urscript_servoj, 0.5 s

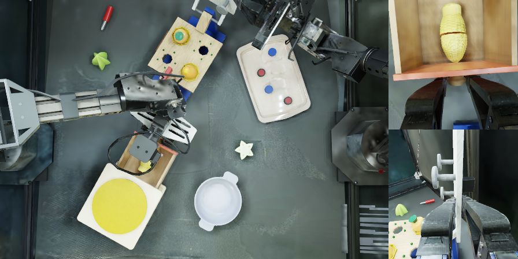R joints -49 4 46 -21 -53 19, 316 -97 211, 52 86 0, 85 -51 -10, 6. L joints 13 25 3 -19 80 137, 22 79 53, -37 21 -90, 47 88 0, 20. Camera -7 -7 856, 6 0 -100, 0 -100 0
servoj([-0.8549, 0.0653, 0.7992, -0.3700, -0.9215, 0.3367]) # right
rq_move(231) # right
servoj([0.2302, 0.4325, 0.0543, -0.3346, 1.3903, 2.3831]) # left
rq_move(176) # left

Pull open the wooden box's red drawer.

servoj([-0.8562, 0.0739, 0.7946, -0.3763, -0.9255, 0.3390]) # right
rq_move(148) # right
servoj([0.2320, 0.4299, 0.0547, -0.3353, 1.3900, 2.3835]) # left
rq_move(103) # left
